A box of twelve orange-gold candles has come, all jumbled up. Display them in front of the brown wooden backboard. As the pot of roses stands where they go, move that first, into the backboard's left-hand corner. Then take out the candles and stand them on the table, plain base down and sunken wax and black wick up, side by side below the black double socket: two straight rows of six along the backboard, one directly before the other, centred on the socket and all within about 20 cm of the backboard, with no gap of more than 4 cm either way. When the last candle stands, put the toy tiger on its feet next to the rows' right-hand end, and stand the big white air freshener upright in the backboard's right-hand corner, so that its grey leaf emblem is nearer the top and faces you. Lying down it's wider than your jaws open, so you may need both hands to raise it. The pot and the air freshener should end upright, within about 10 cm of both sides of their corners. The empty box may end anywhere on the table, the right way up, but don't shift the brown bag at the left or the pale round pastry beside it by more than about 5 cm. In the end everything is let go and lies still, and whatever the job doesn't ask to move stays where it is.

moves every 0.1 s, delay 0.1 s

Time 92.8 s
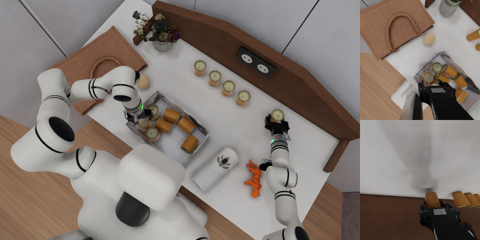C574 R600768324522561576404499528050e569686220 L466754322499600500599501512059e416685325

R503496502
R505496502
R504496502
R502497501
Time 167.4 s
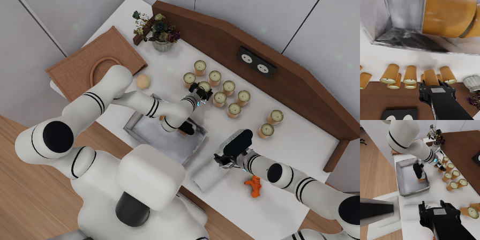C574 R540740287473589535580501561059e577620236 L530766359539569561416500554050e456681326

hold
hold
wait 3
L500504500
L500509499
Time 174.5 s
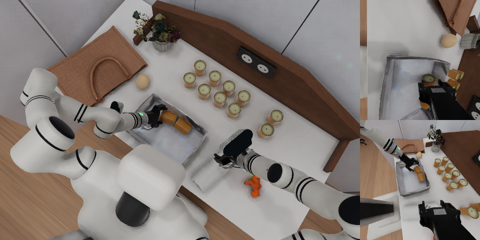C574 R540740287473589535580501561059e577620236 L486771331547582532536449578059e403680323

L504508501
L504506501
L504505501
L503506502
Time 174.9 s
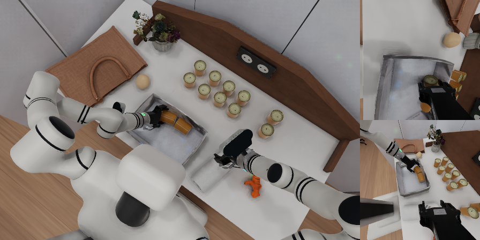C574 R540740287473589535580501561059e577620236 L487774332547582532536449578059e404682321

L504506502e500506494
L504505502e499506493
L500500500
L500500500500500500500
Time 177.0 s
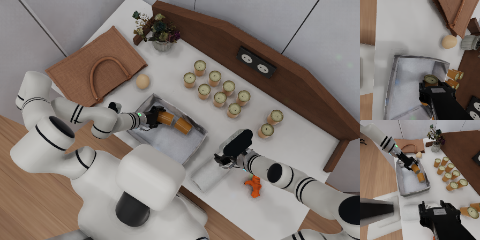C574 R540740287473589535580501561059e577620236 L483767329546584530532453582051e400679321

L493495499489485500490
L496497500490484500490e503504499
L497497500491484500490e504507498
L497499497490483500490
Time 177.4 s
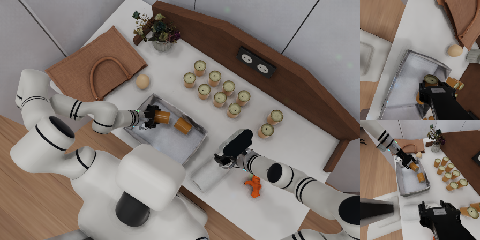C574 R540740287473589535580501561059e577620236 L481765329540588527515465593051e400678321

L496499498491483501490
L498498499493482502490
L499498498493482502490
L500499496493482501490
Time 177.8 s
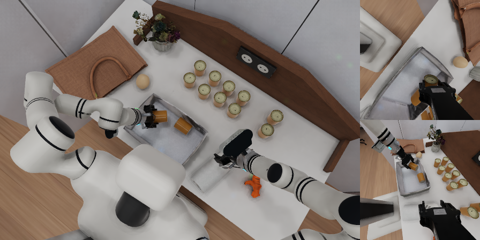C574 R540740287473589535580501561059e577620236 L478765328529592525487479597051e404683321

L499499497494482501490
L499500497495482502490
L500500498496482502490
L501500497496481501490
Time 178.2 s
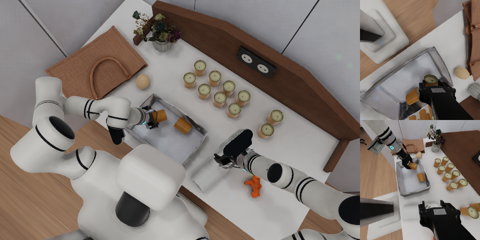C574 R540740287473589535580501561059e577620236 L477765327520595524461485591051e410688319

L501500497497481501490
L501500497497481502490
L502500498498481502490
L503500497499481501490
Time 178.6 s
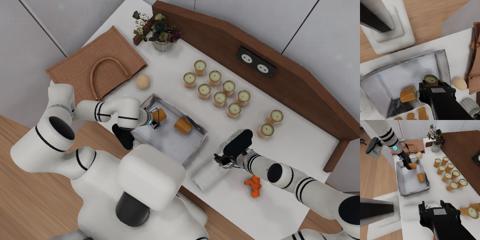C574 R540740287473589535580501561059e577620236 L477765326512596525440487579051e417693316

L503500497499481501490
L503500497499481500490
L504500498499481500490
L503500497500481500490
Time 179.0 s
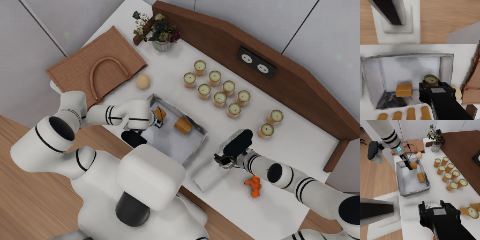C574 R540740287473589535580501561059e577620236 L477765325504597526420488559051e425697312

L504500497501481500490
L504501497500481500490
L504500497500481499490e516500502
L504500498501481499490e514498505
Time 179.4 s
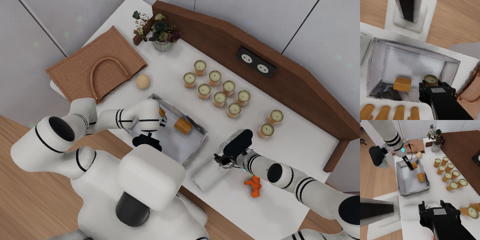C574 R540740287473589535580501561059e577620236 L479765324497597526406488533051e432700308

L503500500502482499490
L503501499503481498490
L503501498502481498490e510499501
L502502498502481498490e509497505
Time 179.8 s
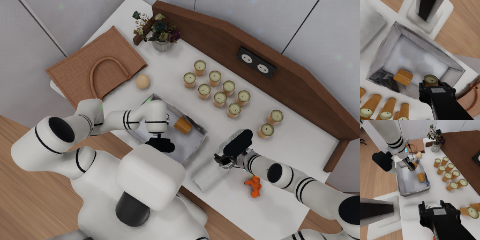C574 R540740287473589535580501561059e577620236 L480766324493596527401491504051e437700307

L501501501503483498490
L500501500503482497490
L501502499503481496490
L500505498502485497490e501497506
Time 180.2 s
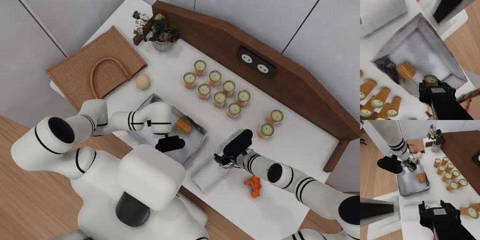C574 R540740287473589535580501561059e577620236 L481766324490595528404497473051e440700307

L499507498501490498490e499494512
L499505503502494499490
L499503503502496499490
hold
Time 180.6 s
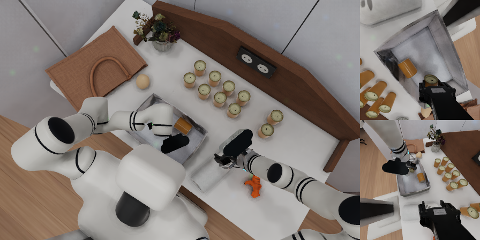C574 R540740287473589535580501561059e577620236 L481768324489595528407500463051e440699308

Le500498504
Le501498504
hold
hold
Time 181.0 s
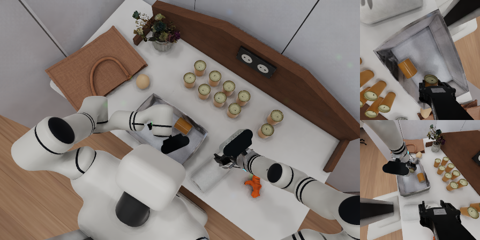C574 R540740287473589535580501561059e577620236 L481769323489595528407501462051e439699309

hold
L500504501
L500509500
L498511499
L498510499e500495510
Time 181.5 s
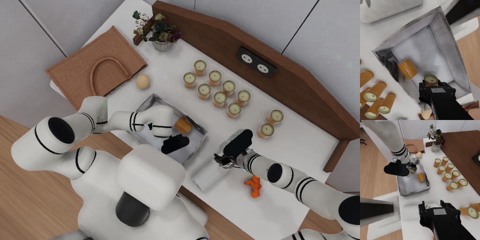C574 R540740287473589535580501561059e577620236 L481771324489595529407501463051e439699309

L499508499e501493513
L499506503
L499504502
hold
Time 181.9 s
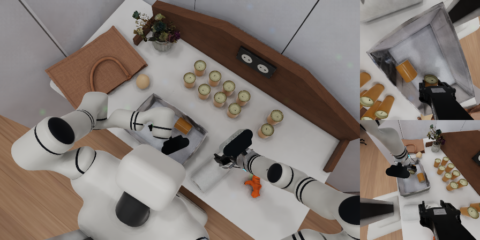C574 R540740287473589535580501561059e577620236 L481774323489595529407501463051e439698312

L499501500500500501514
L499500500500500501510
L500500500500500500507
hold
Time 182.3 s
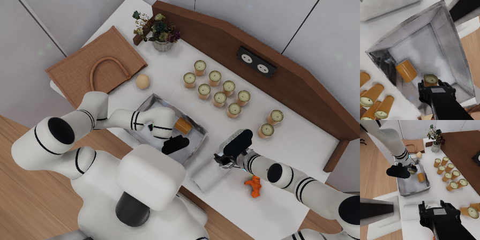C574 R540740287473589535580501561059e577620236 L481774324489595529407501463059e440698312

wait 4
L501489497
L502477494
L505467492498500499500e511489515
L505463491497500499500e514485519
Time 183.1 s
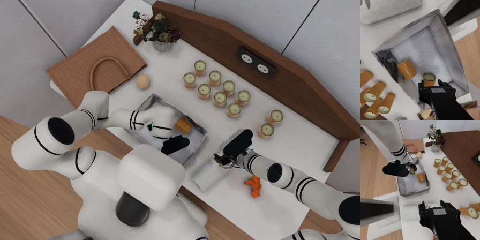C574 R540740287473589535580501561059e577620236 L481768322489595528407500462059e440697313

L502474501493501497500
L499488505487501494500
L493498514485498493500
L490502519485498493500e463485518
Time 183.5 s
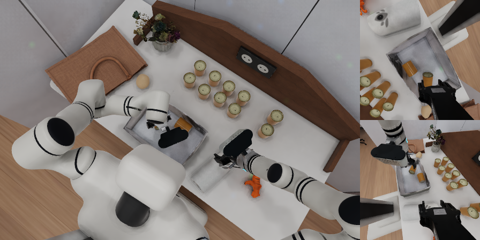C574 R540740287473589535580501561059e577620236 L482759321496599511407501464059e436691321

L488503521486498495500e468485515
L489502520489498496500
L492502515491498496500
L494501509494498498500
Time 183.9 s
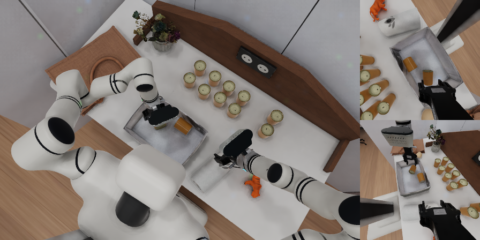C574 R540740287473589535580501561059e577620236 L479760328502600495407500464059e427687325

L496500507495498498500
L497499506495500498500
L496500508495499498500
L497500507494499498500
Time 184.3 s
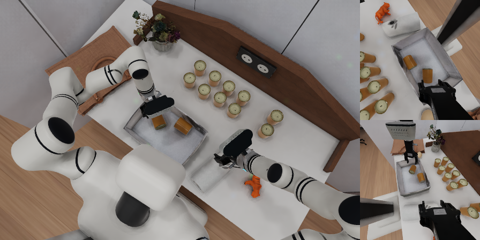C574 R540740287473589535580501561059e577620236 L478760331506599486407500463059e424685327

L497499507494499498500
L498499507495499498500
L499499505
hold
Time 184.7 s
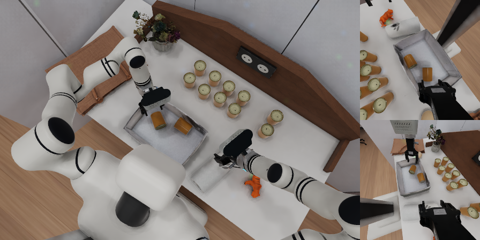C574 R540740287473589535580501561059e577620236 L476760333508598480407500462059e423684328

hold
hold
L501510498501502500500
L502520495502503500500
L502524492
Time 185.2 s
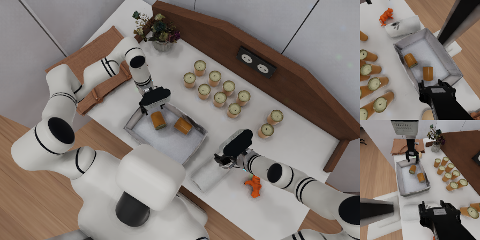C574 R540740287473589535580501561059e577620236 L477764333508598482407501464059e424685327

L502522493
L501520494
L501520494
L501518494
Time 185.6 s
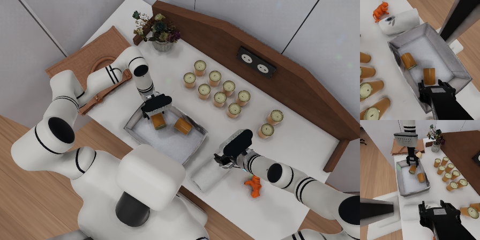C574 R540740287473589535580501561059e577620236 L478772332508598482406501465059e425688324

L501517494
L500510496499500501478
L500504497499500501478
L501501499500500500486
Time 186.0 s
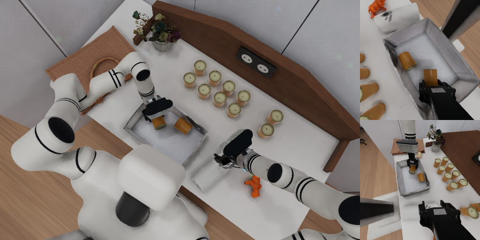C574 R540740287473589535580501561059e577620236 L478776331507598481407500464048e425689323

L500501498500500500490
L500500498500500500490
L501500498500500500490
L501501498
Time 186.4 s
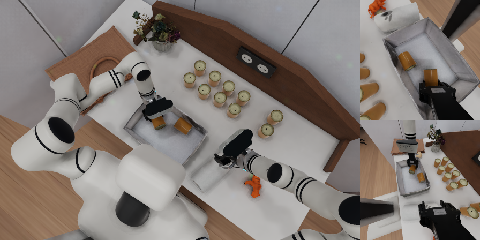C574 R540740287473589535580501561059e578620235 L478776331507598481407500464048e425689323

hold
R499499502504504505500 L500488498
R498497504508509511500 L500476498
R503500499507511512500 L509470499499499498490
R505503496505510511500 L517469498498497496490
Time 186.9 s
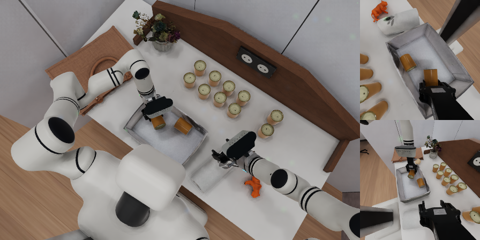C574 R538737290466582546583504555059e584628225 L479769330508598480407500463048e425688324

R504503496504508510500 L519472497498497496490
R503504495504508509500 L522477496499498497490
R502503496504508509500 L527479494499498497490
R500503496504507509500 L532478493498498496490
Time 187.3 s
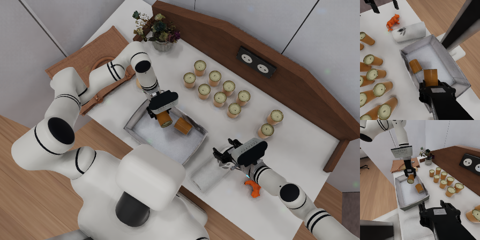C574 R539736292461572557588510547059e588640210 L488759328514597479409504458048e428686327

R500504496502505507500 L523484494499499497490
R498504496502505507500 L522486495499498497490
R498500500504506508500 L527483493498498497490
R498502498504507510500 L533480492498498497490
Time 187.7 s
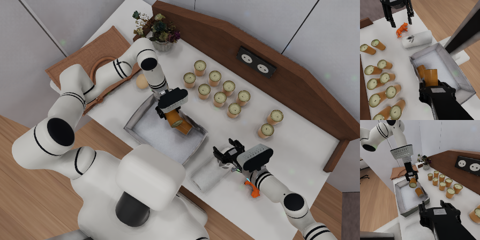C574 R539736292459566564589514543059e587649200 L496753326518596478411506456048e433685328

R497503498502505507500 L523486494
R497503498502505507500 L523486494499499498490
R497498501505506508500 L527483494498497497490
R497501500505507510500 L533480493498498496490
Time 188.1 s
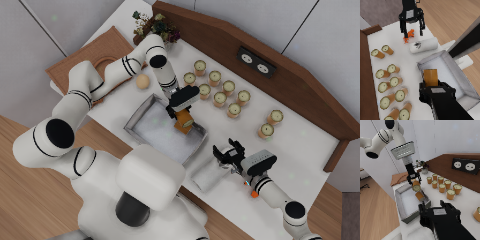C574 R539735293458557570591520538059e584658192 L506746324522595477412508453048e441682329

R496502498503505508500 L523486495499499497490
R497501500503505508500 L523485495499499497490
R497498502505505509500 L526482495498497497490
R497500501505506510500 L532478493498497496490
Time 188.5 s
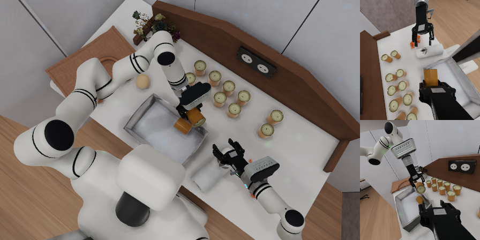C574 R539735293458546578591528532059e577668184 L518739322527593475415511449048e448679330

R496500500503505507500 L523484495
R497499501504505507500 L521485495499499498490
R499497503505505508500 L522484496499498498490
R498500501504506508500 L523484495499498497490
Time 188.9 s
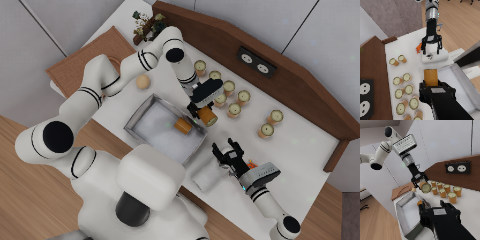C574 R538734294460537584590535528059e570676179 L527732320531592475417513446048e454676330

R497499502504504506500 L519487496499499497490
R497499501502503505500 L512491497
R498498503505506509500 L506495498
R499496504509509512500 L502499498
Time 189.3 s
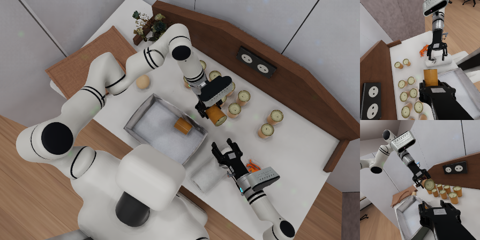C574 R538734294462530587589539525059e563682178 L532729320533591475418515445048e458674330

R497498504509510515500
R496496505509510516500
R496495505510510516500
R497495505510511516500
